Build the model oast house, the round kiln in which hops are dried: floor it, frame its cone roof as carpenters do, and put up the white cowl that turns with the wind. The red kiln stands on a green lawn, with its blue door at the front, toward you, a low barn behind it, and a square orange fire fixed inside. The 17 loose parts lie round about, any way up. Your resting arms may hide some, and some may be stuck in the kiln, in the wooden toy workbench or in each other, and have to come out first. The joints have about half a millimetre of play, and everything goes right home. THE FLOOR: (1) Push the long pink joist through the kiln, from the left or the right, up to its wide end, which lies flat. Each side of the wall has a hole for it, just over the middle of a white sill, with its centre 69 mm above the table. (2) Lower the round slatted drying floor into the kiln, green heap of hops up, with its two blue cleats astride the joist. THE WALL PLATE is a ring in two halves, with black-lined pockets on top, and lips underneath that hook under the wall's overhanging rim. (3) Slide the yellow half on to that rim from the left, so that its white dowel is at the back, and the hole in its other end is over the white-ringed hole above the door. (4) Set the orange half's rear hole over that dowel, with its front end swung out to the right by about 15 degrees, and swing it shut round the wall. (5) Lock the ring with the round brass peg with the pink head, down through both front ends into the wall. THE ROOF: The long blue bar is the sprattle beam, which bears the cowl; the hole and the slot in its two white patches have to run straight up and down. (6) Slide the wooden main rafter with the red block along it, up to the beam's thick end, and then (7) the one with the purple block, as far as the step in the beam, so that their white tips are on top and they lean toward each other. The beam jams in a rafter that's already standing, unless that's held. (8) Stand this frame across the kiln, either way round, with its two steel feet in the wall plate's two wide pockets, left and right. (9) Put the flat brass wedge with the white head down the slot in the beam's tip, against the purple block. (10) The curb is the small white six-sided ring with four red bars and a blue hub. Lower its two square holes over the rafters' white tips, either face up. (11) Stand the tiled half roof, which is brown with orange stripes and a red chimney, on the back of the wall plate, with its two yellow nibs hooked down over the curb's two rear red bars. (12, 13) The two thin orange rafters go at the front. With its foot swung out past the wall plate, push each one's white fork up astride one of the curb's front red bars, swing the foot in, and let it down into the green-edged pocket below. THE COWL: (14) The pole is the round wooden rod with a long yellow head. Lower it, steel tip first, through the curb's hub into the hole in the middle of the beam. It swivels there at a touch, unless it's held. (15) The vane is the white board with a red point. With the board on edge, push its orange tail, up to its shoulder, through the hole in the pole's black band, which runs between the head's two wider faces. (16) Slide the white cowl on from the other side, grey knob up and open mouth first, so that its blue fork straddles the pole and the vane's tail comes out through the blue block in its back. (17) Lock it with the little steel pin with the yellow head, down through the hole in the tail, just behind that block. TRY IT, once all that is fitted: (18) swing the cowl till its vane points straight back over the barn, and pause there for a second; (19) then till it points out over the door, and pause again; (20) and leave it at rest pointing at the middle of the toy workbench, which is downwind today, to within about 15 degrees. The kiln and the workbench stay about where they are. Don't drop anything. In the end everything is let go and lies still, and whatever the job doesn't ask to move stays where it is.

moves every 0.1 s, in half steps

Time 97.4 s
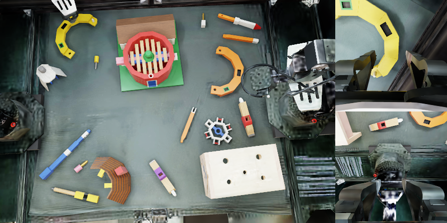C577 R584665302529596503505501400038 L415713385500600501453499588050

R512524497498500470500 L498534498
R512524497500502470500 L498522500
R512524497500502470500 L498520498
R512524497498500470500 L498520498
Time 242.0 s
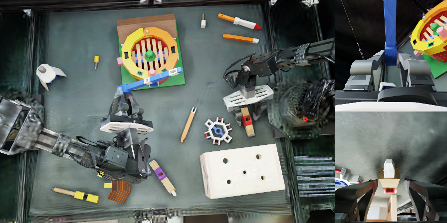C577 R567724292515584448404499472048 L470672306475516596562578503017

R506500496
R504500498
hold
R502500498498500500460
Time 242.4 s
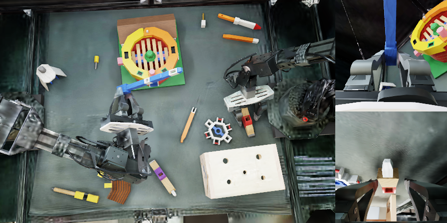C577 R568724292515584448404499472042 L470672306475516596562578503017

R502500498498500500460
R502500498498500498465
R502500500500500498479
R502502500500500498479
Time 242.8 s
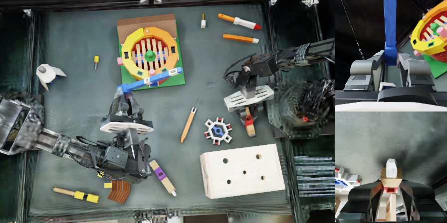C577 R568724291515584448404499471022 L470672306475516596562578503017

R502500498500500498479
hold
hold
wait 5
R500484500
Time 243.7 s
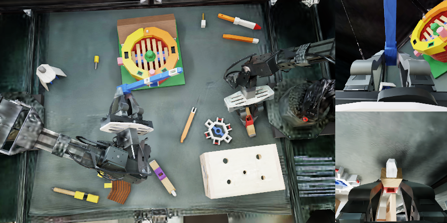C577 R568723291515584447404500472022 L470672306475516596562578503017

R500466500
R498448502
R494438504
R475428513501492512490
